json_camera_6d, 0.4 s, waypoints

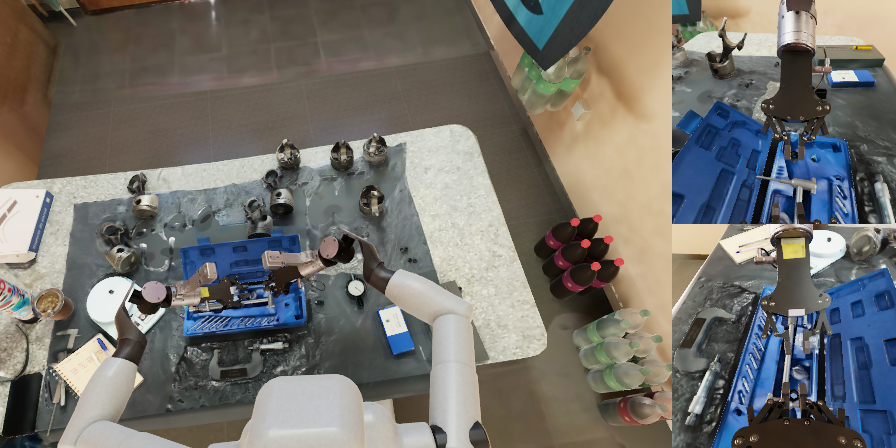R -195 177 1200, -79 42 44, -22 -87 44, 10. L -267 195 1212, 79 3 61, 30 85 -44, 18. Camera 1264, -2 -45 -89
{"right": {"position": [-0.195, 0.177, 1.200], "rotation": [-0.571, -0.250, -0.782, -0.221, -0.870, 0.440], "gripper": 0.010}, "left": {"position": [-0.267, 0.195, 1.212], "rotation": [0.535, -0.531, -0.657, 0.304, 0.847, -0.437], "gripper": 0.018}}

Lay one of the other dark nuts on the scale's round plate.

{"right": {"position": [-0.195, 0.176, 1.200], "rotation": [-0.572, -0.253, -0.781, -0.219, -0.870, 0.442], "gripper": 0.001}, "left": {"position": [-0.205, 0.185, 1.212], "rotation": [0.540, -0.484, -0.689, 0.220, 0.871, -0.439], "gripper": 0.019}}
